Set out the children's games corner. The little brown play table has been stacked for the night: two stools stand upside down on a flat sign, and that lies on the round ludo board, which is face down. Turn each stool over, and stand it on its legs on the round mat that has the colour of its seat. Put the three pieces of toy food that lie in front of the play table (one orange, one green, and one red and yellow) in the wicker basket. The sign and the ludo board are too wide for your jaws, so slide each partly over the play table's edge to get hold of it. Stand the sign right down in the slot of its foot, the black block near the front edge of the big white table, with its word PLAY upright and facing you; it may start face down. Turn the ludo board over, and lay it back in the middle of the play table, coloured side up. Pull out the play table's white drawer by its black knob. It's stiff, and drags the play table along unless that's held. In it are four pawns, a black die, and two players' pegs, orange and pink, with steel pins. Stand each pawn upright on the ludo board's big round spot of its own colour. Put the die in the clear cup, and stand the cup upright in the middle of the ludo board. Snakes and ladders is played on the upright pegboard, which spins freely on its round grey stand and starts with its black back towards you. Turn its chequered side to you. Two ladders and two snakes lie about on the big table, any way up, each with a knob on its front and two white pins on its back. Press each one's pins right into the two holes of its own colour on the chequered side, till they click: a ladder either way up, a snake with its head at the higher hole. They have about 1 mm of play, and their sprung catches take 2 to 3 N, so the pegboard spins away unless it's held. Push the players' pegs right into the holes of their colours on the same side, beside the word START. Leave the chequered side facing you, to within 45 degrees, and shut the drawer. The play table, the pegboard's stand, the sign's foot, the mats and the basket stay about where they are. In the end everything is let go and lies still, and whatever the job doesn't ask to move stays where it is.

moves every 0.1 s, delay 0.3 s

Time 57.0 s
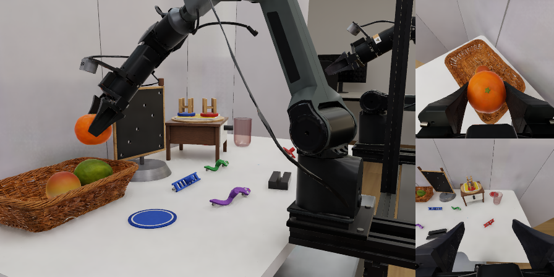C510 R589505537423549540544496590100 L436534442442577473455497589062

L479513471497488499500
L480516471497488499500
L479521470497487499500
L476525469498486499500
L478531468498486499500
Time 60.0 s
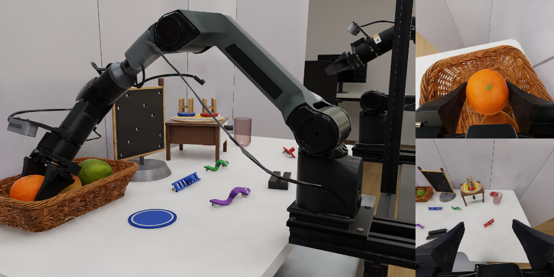C510 R589505537423549540544496590100 L415562418456576452426499568074

hold
R485499500499497499500 L504493504500500500509
R470498500499493498500 L507487508500500500509
R458497501499490497500 L510482511501500500505
R466498501499492498500 L509482512
R465499503499493499500 L511481514502502499500
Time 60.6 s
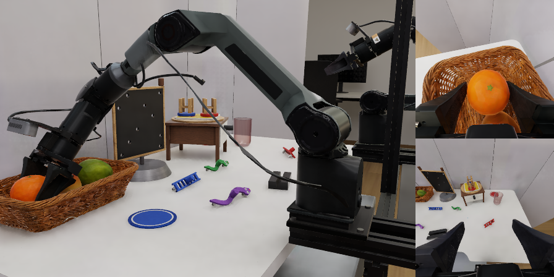C510 R587505537423550539543497590100 L416562417457576451426500567080

R462501504499493499500 L515481515502503498500
R456501506499491499500 L517480515502503497500
R467500505499493500500 L514483513501503498500
R467500507500494501500 L515484513502505496500
R463500508500494502500 L518485513502507494500
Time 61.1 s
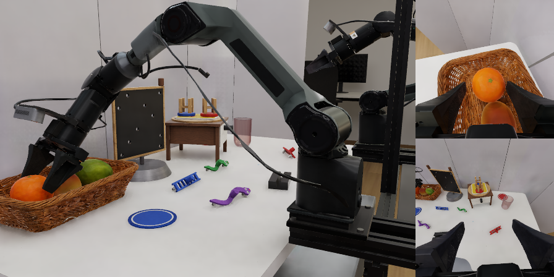C510 R572504538420554528532498595100 L419555420456576451425500567082

R457500512500494502500 L520483514503508493500
R467498510500496502500 L516486513503507495500
R482497507 L519486516504511492500
R493497504 L524486519505515489500
R497497503 L527485524506520487500
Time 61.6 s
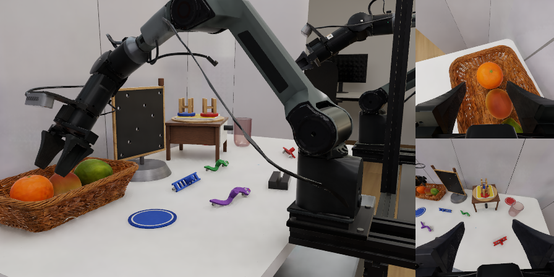C510 R557506540419555519523500597100 L424549424458579455430503571082

R498498502 L526485529508522488500
R498498502 L524487532509524489500
R498498502 L523487533510524490500
R498498501 L522487534510525491500
L522487535510525492500
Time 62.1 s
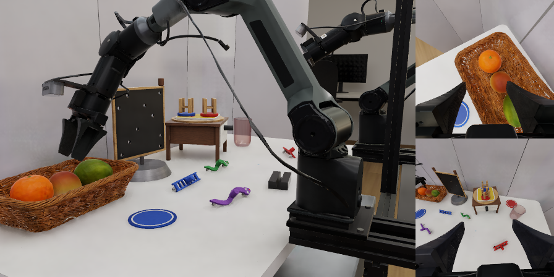C510 R555506541418554518522501597100 L433544429463587467445509583082

L521486535510525494500
L521486536511526495500
L520485536511526497495
L519484536511526498495
L519483537512526499492
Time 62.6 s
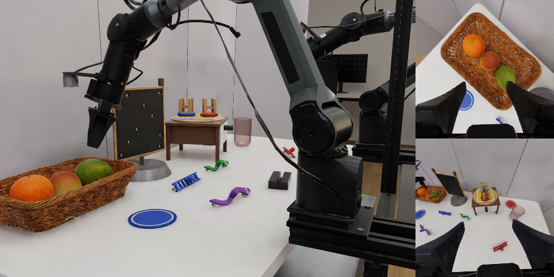C510 R554505542417553519523500597100 L441539439469594487474505596082

L519482537512526500492
L518481537512525501492
L518481538512525502492
L517480538512525503492
L517480538513525504492
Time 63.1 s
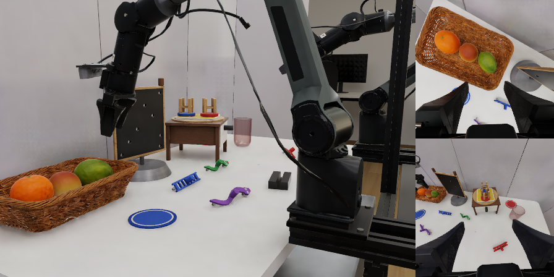C510 R554505541418553519522500597100 L447535449473596506504494600072

L517479537513525505492
L517478537513524506492
L516477537513524508492
L515476538514523508492
L515475538514523509492
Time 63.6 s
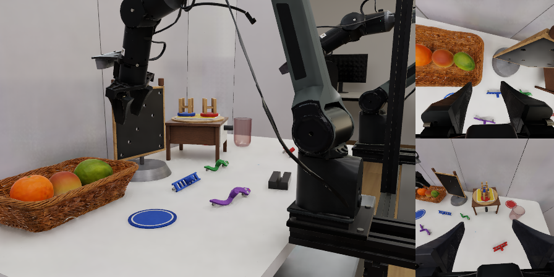C510 R554505541418553519522500597100 L454529462479593529539480590056

L514474537514522510492
L513473537515521512494
L512472537515521513500
L512472537515520513500
L512472536515519514500
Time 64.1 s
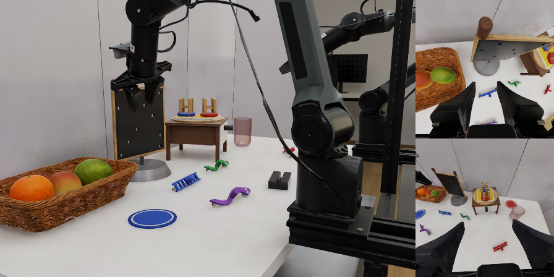C510 R554505541418553519522500597100 L460524475485586548566473570042

L511471536515518515500
L510470536515518516500
L509471536515517516500
L507471537515516517500
L505475536515514516500
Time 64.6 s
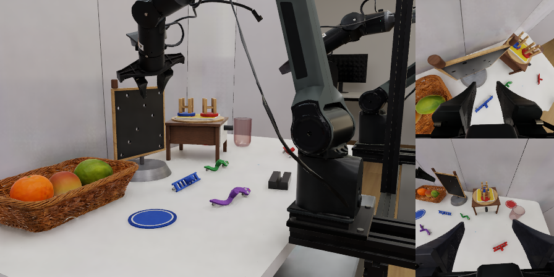C510 R554505541418553519522500597100 L465516487489575565586474544040

L503479534513512515500
L501483528511509512500
L499487524509507510500
L498490521508505508500
L498491518507503507500
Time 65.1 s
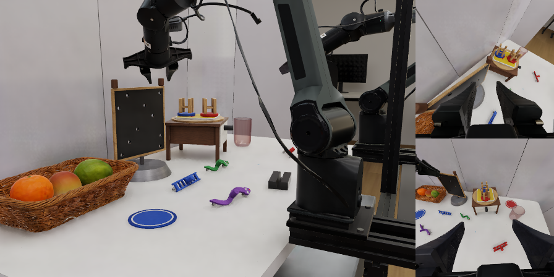C510 R554505541418553519522500597100 L467509499492561579597488519040

L498492516506502506500
L498491515506502506500
L498492515506502505500
L498492514506502505500
L498492513505501504500
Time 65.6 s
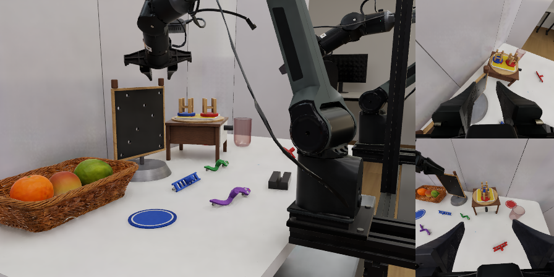C510 R554505541418553519522500597100 L467508505494555583599496511040

L498493510504500503500
L499493507504499502500
L499493506503499501500
L500493505503499501500
L500494505503499501500
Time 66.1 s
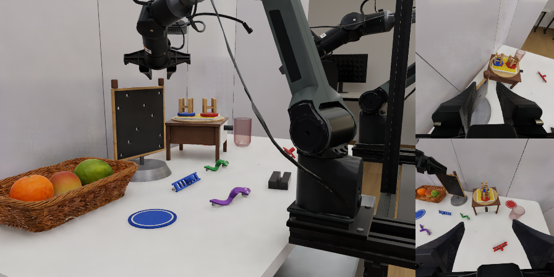C510 R554505541418553519522500597100 L467507508494552585600500507040

L500495504
L500496503
L500497502
hold
hold
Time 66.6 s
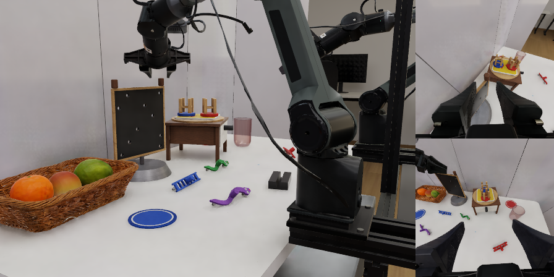C510 R554505541418553519522500597100 L466506509493550586600501507040

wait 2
L500504508
L500509516
L500512521
L499513522
L498510519
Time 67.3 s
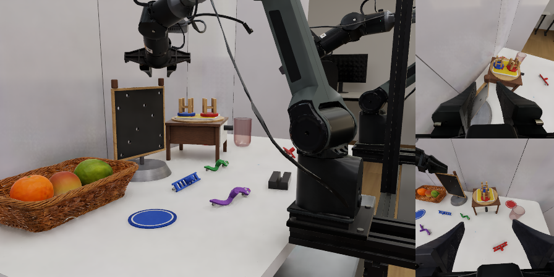C510 R554505541418553519522500597100 L466506510493549587600501508040

L497508516
L497504510
L498502505
L498501502
L498500500
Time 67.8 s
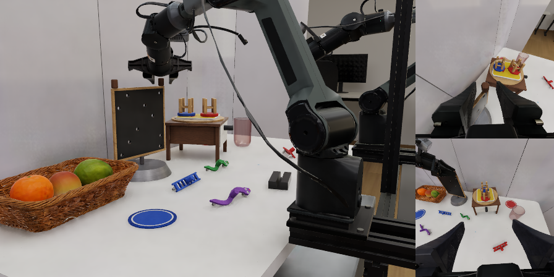C510 R554505541418553519522500597100 L467511519493549587600501507040

L498500500500499500460
L498501500499499500460
L498501500499500500475
L499500500500500500485
L500500500500500500485
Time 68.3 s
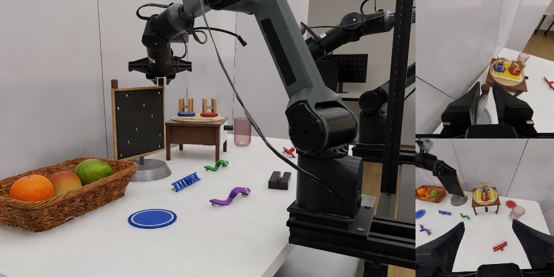C510 R554505541418553519522500597100 L467511519493549587600500508020

L500501499500501500485
L508501491
L516502483
L520503476
L518503473
L513503470
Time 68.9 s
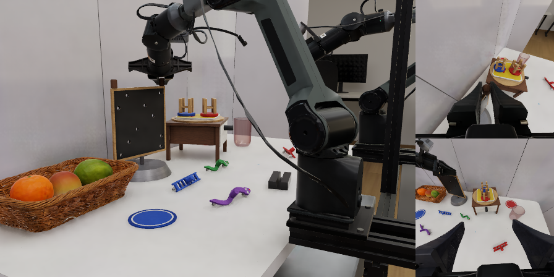C510 R554505541418553519522500597100 L468511518493549587600500508016

L511503468499499500490
L507503467
L503503466
L498503466
L494503465
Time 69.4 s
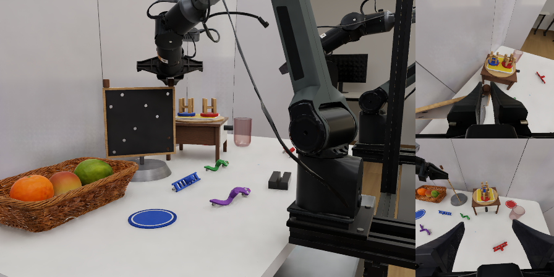C510 R554505541418553519522500597100 L474511508493549587600500508016

L489503465
L485503466
L480503469
L476502471
L471502474
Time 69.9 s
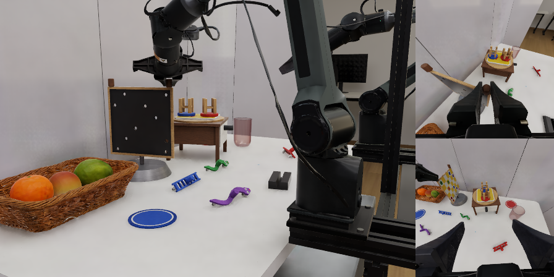C510 R554505541418553519522500597100 L474511495494550587600500507016

L468501477
L466501483
L468501488
L472501493
L479501497
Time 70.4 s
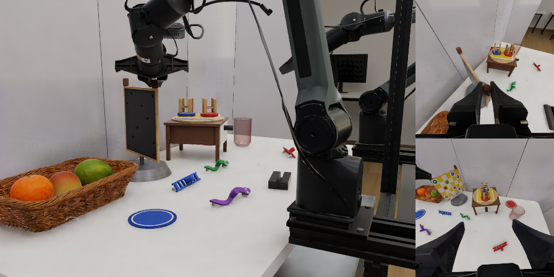C510 R554505541418553519522500597100 L465511485495549587600500506016

L486501500
L491501501
L493501501
L494501501
L494501501
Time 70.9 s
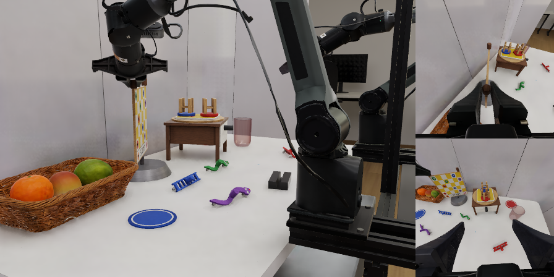C510 R554505541418553519522500597100 L454511481491549586599500511016

L495501500
L497501500
hold
hold
hold
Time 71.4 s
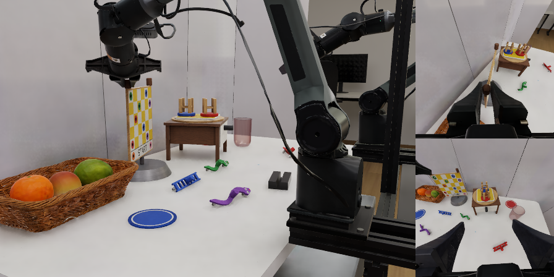C510 R554505541418553519522500597100 L451511482491549586599500510016

L501501500500501501514
L501501500500501501506
hold
hold
hold
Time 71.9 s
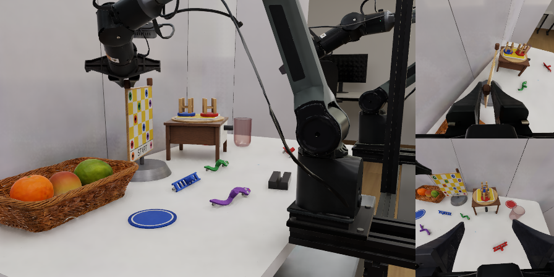C510 R554505541418553519522500597100 L450511482491549586600501509020

hold
hold
L500500500500500499479
L500500500500500499479
L500500500500500499485
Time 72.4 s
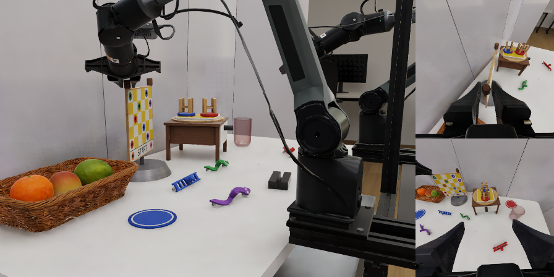C510 R554505541418553519522500597100 L451511482492549587600502509021

L500500500500500499485
L500500500500500499485
L500501500
L500502500
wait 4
R496506497506495498500
R491511493511490495500
R488516490515487492500
R488520490517486491500
R489521490517486491500
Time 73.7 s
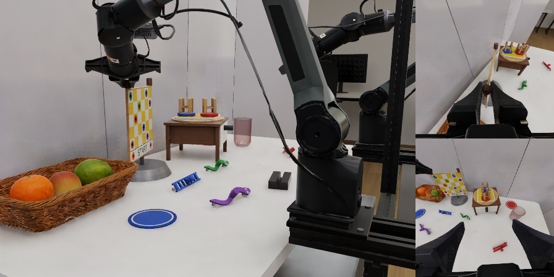C510 R553505541417553518520497598100 L451511482492549587600502508015

R489520490517486491500
R489520489517486491500
R489520489517486491500
R488520490517486491460
R488519490517485491460
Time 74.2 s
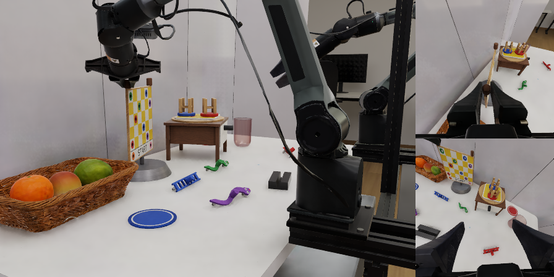C510 R548512536421560514497473596100 L451511482492549587600501508015

R488518490517485491460
R487516490517485492466
R487516490517486492479
R487516490517486492493
R488516491518486492500
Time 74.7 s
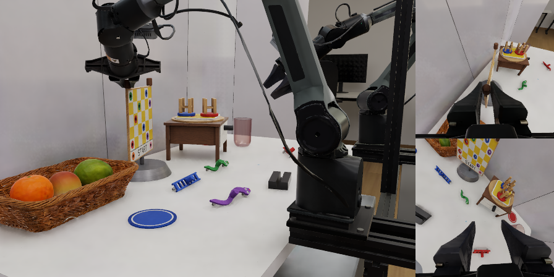C510 R543521532427567513472454584046 L451511482492549587600501508015

R489517492518486491500
R490517493518487491500
R490517493518487491500
R490517494518487491500
R489516494518487491500
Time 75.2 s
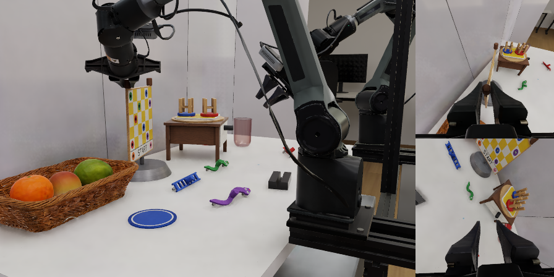C510 R537528527433573514449441562033 L451511482492549587600501508015

R489516494519486491500
R489516494519486491500
R489516495520486491500
R489516495520486491500
R490515495520486491500
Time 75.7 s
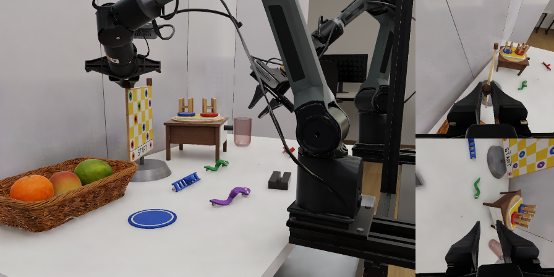C510 R532535522439577518431437536033 L451511482492549587600501508015

R490515496520486491500
R489515496520486491500
R489514496520486491500
R489514496520486491500
R489514495520485491500
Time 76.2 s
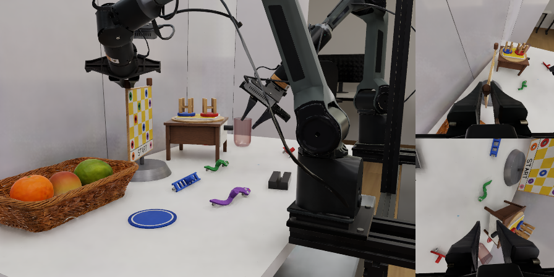C510 R526543517444579523419441505033 L451511482492549587600501508015

R489514496520485491500
R489514496520485491500
R489513496520486492500
R489513496520486492500
R489512496520486492500
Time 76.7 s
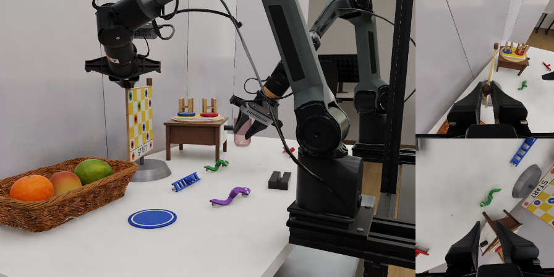C510 R521550513448580531415454474033 L451511482492549587600501508015

R488512496520486491500
R493507499515490494500
R494506500514491495500
R494505501513492495500
R493505500514492495500
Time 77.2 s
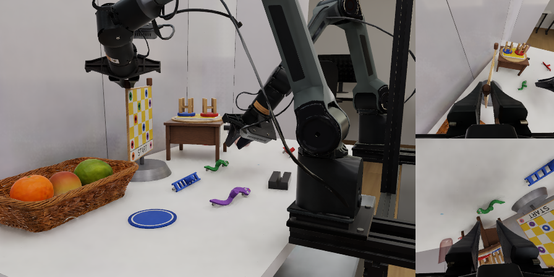C510 R516557509450578538419473448033 L451511482492549587600501508015

R496502502511494496500
R497501503509495497500
R497501503509495497500
R496502502510495497500
R496502502510495497500
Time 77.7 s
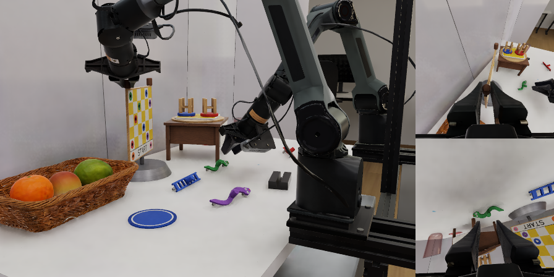C510 R513560507450576542424486436033 L451511482492549587600501508015

R496502502510495497500
R497500503508496498500
R499498504506498499500
R500496505505499500500
R501495506504500500500
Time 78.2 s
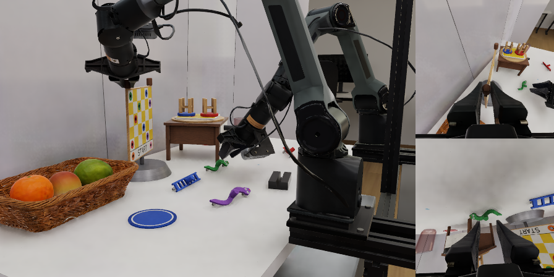C510 R511563505450574544429494430033 L451511482492549587600501508015

R501496506504500500500
R501496506504500500500
R501497505503500500500
R501498503
R501499502
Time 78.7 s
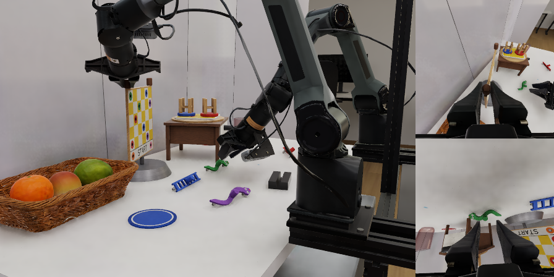C510 R511563505450573546430497428033 L451511482492549587600501508015

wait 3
R497507505501501499500
R492514510
R490518513501502499500
R488519513
R489516509
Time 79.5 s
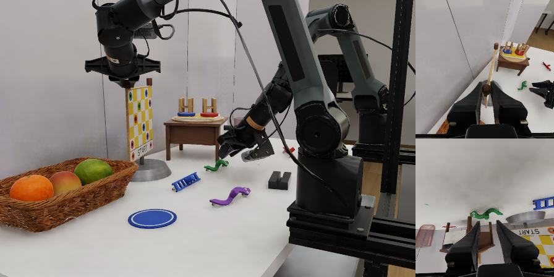C510 R511563507450572547430499428033 L451511482492549587600501508015

R489514505
R492509502
R494505500
R496503499
R497503498
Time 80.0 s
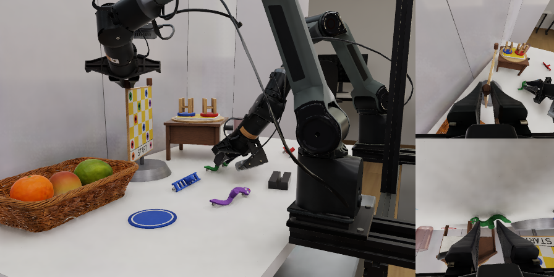C510 R508569512452572550430502429033 L451511482492549587600501508015

R497503498498501501467
R497503498498501501467
R497502499499501500482
R498502499499500500489
R500502500499500500489
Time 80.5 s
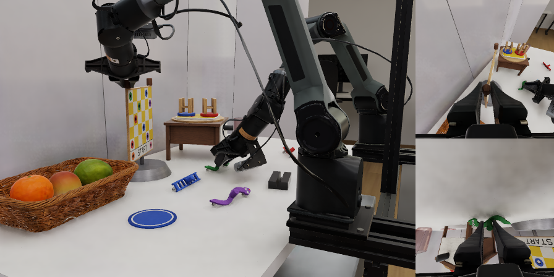C510 R507569512451572550430502429015 L451511482492549587600501508015

R501502500499500499489
R501492500
R502482500
R502473499
R501466500
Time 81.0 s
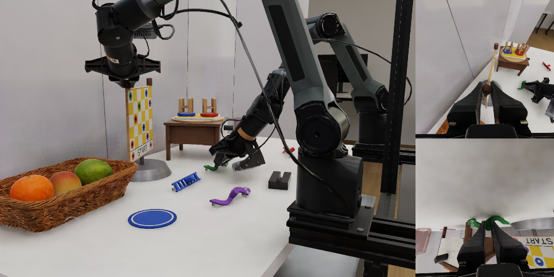C510 R506569512451572549429501429012 L451511482492549587600501508015

R501473501
R501483502
R501489502
R501491502
R501491502
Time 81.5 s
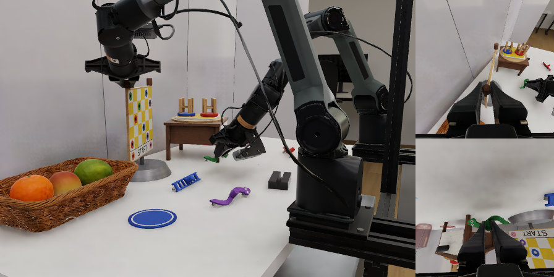C510 R506563511452573548430500429012 L451511482492549587600501509015

R501491502
R501493501
R501495500
R500498499
hold
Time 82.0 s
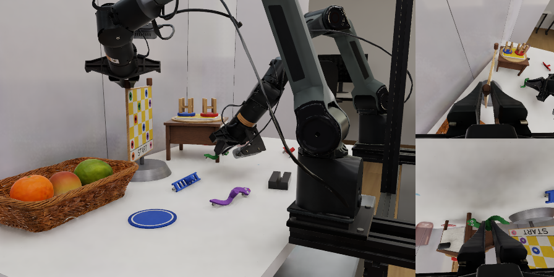C510 R507561512452573549429500429012 L451511482492549587600501509015

hold
hold
R500501495493503501490
R499502490485507502490
R498503485479510503490
R497503483476511504490
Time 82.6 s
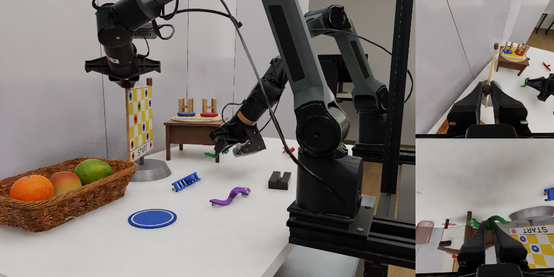C510 R507560512452573549429500429012 L451511482492549587600501509015

R497503482475511504490
R496502482474512504490
R495501481474512505490
R494499480474512505490
R493498480475512505490
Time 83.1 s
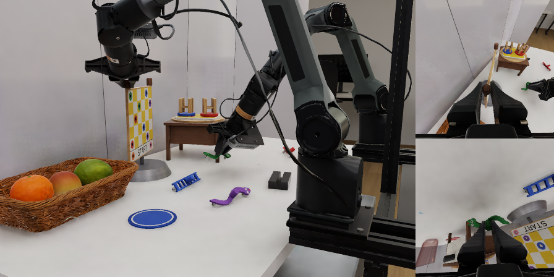C510 R507561506455582535421481442012 L451511482492549587600501509015

R492497479475512505490
R491495479475513506490
R490494479474513506490
R488492480474513506490
R488491480475513506490
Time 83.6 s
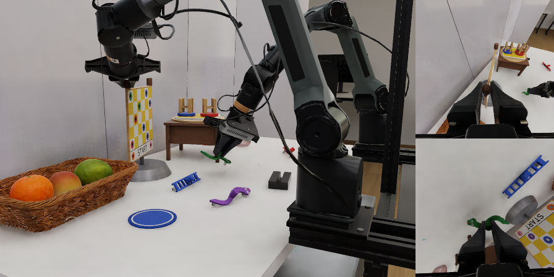C510 R505560499454588516415462465012 L451511482492549587600501509015

R488491481475514506490
R487489481475514507490
R486488483475514507490
R486488484475514507490
R485487485476514507490
